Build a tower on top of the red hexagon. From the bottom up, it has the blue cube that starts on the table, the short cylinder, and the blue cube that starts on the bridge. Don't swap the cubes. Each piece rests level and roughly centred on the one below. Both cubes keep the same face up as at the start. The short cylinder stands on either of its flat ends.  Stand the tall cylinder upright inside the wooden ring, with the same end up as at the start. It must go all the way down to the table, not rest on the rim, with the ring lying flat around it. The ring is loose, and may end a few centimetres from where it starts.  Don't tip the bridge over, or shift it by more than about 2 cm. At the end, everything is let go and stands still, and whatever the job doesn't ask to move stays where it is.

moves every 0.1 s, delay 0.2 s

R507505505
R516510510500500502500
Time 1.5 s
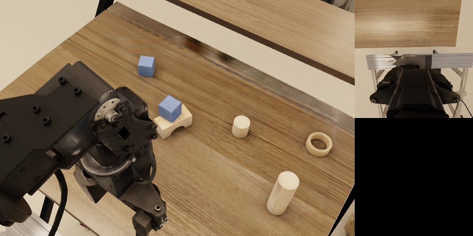C555 R487590287503600498421503561051

R524513514
R530515516499501501500
R525512514
R525512514
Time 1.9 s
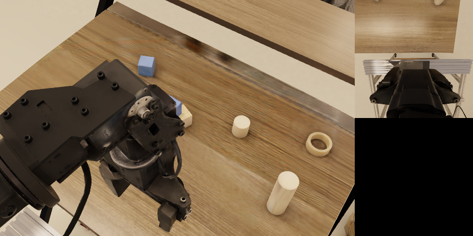C555 R495593291504600499420504560051

R529515516
R531518518
R531518517500500502500
R531517517
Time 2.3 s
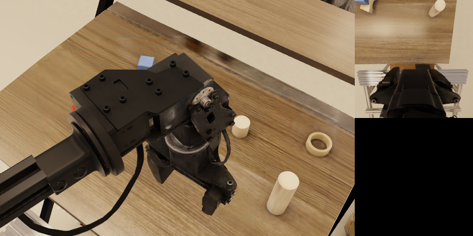C555 R506598297504600498420504560051

R531518517
R531519517
R531519517
R531519517
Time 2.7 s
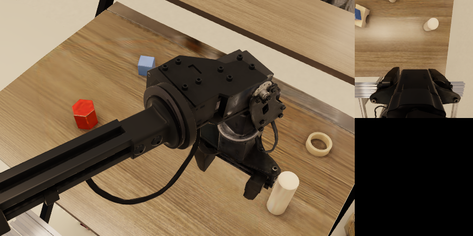C555 R518604304504600499420504559051

R531520517500500502500
R530521516
R528520514
R518514509
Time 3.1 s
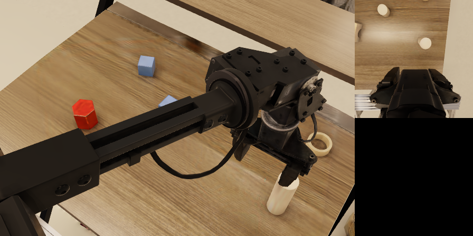C555 R529610310503600499419503559051

R514514507
R513514507
R514514507
R511513506
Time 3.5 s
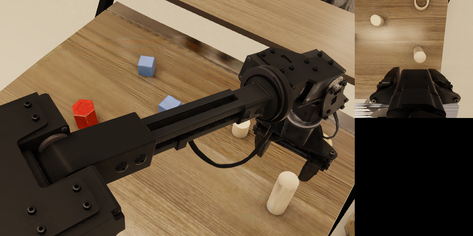C555 R536615314503600499419503559051

R508509504
R503510501
R501511499500499501500
R500512498
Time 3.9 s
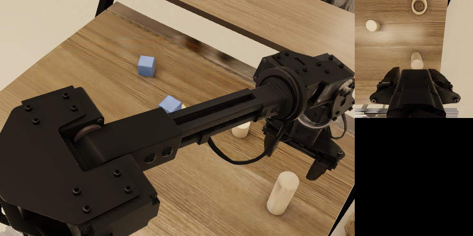C555 R539617315503600499419503559051

R500512498
R500513498499501503500
R499512498
R499510498
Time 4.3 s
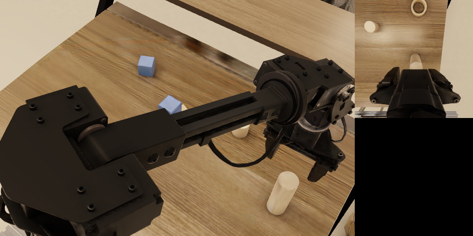C555 R539619315503600500419503558051

R500506498
R500505499
R500505499
R500505499
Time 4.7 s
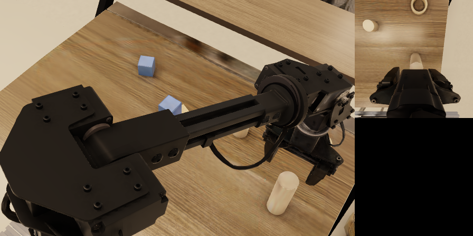C555 R539620314502600499419502559051

R500505499
R500505499
R500503500
hold
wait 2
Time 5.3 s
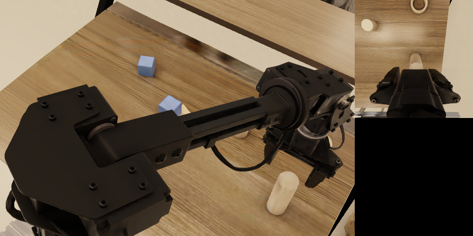C555 R539621314502600499419502559051

R500507498
R501515496
R500519496
R500519496
R500517497
R500516498
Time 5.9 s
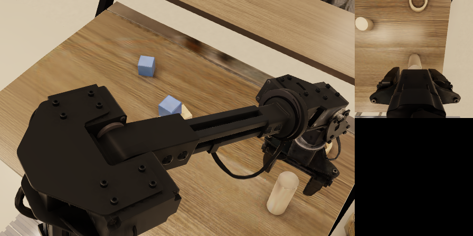C555 R539628313502600499419502559051

R499513499
R499510500
R500505499500500500460
R500501500500500500460
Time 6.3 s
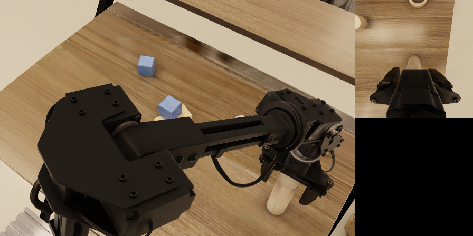C555 R539633313502600499419502559051

R500500500500500500462
R500500500500500500471
R500500500500500500471
R500500500500500500471
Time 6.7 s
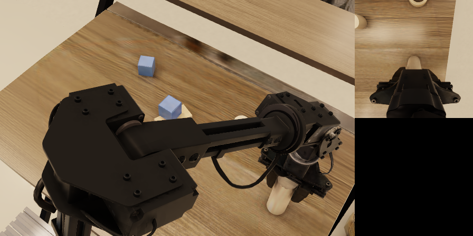C555 R539633313502600499419502559029

R502488504500500499490
R503476507500499497490
R512476517501499497490
R520480527503500496490
R517488523502500497490
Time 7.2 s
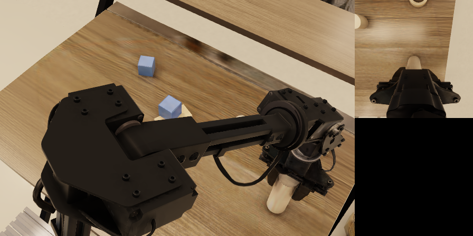C555 R541629314502600500420502559029

R515496523501499498490
R520496527502500496490
R523494531503500495490
R522496532503499496490
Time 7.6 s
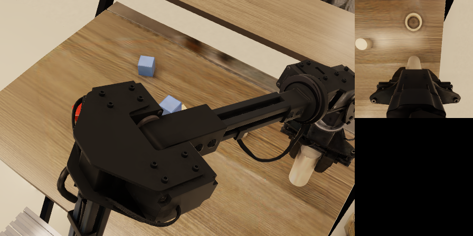C555 R550625323508600504420504560029

R522497531502499496490
R520498527501499496490
R512499519
R509501516501500499490
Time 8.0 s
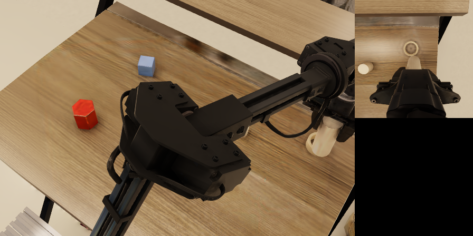C555 R559623334513599508420505560029

R509502515
R509502514501500498490
R506502511
R504500510
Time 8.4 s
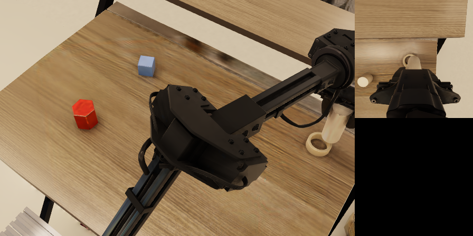C555 R564625339514599509420506560029

R500500505
R495501502
R493502500501500499490
R492502500
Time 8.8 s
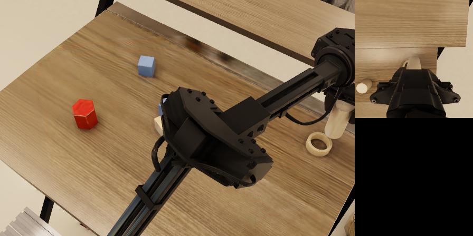C555 R564627341513599509420505560029

R493497500
R496494501
R498495503
R499495503
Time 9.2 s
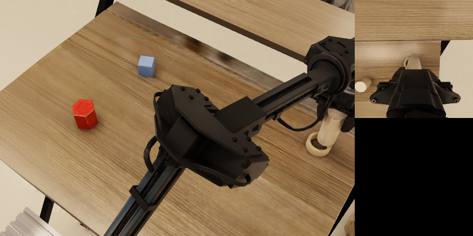C555 R562629340514599509420505560029

R499495503
R499496503
R499495503
R499496502
R500497501
hold
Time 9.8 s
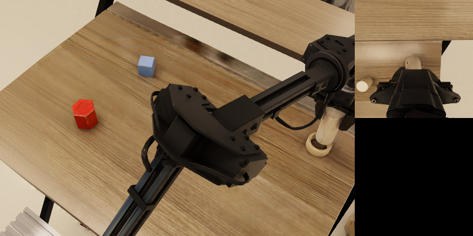C555 R562628341514599510420505560029

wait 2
R500502496
R500503492
R499504492
R497504494
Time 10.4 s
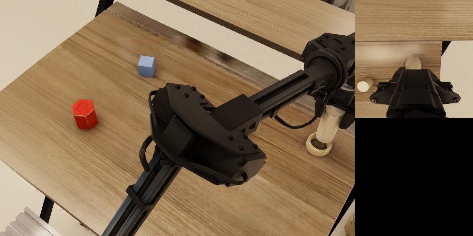C555 R561628340515598510420506560029

R496503495
R496503495
R497504496
R497504496
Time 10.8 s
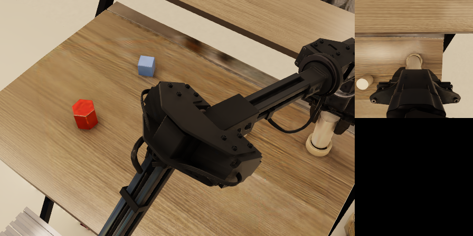C555 R559630339515598510420506560029

R500507497498500503490
R502508498496500505490
R503508499495500505490
R504509501494500506490
